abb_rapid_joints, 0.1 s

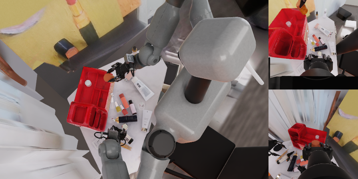R joints 60 65 -113 131 120 12 31, 410 56 270, 49 53 -69, 74 -68 0, 47. L joints 140 -18 -68 -134 -25 31 28, 209 241 136, 22 -41 -88, -88 -47 0, 60. Camera 59 294 1422, 16 -22 -96, -81 -59 0
T_ROB_R: MoveAbsJ [60.0,64.8,-113.2,130.8,120.4,11.5,31.1], vmax, fine, tool0;
T_ROB_R: g_MoveTo 47.1;
T_ROB_L: MoveAbsJ [139.9,-18.3,-68.0,-133.9,-25.1,31.3,27.7], vmax, fine, tool0;
T_ROB_L: g_MoveTo 59.9;

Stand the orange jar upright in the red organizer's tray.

T_ROB_R: MoveAbsJ [55.3,67.9,-111.6,128.7,116.5,19.2,35.7], vmax, fine, tool0;
T_ROB_R: g_MoveTo 2.5;
T_ROB_L: MoveAbsJ [139.4,-13.4,-64.8,-133.6,-25.0,32.2,25.2], vmax, fine, tool0;
T_ROB_L: g_MoveTo 58.9;
